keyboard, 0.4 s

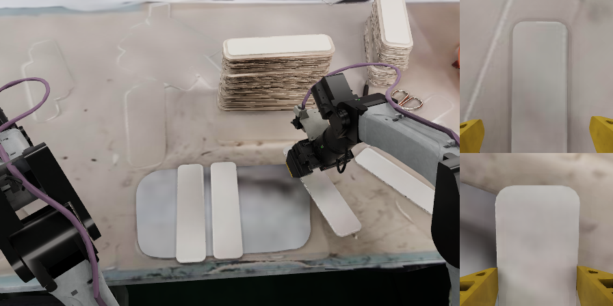R 168 706 535, -23 93 28, 90 10 42, 57. L -423 714 481, -32 90 28, 63 -2 78, 77. Camera 769, 0 78 63, 100 0 0

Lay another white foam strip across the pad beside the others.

R> a46 f4 s4 e9 j1 x5
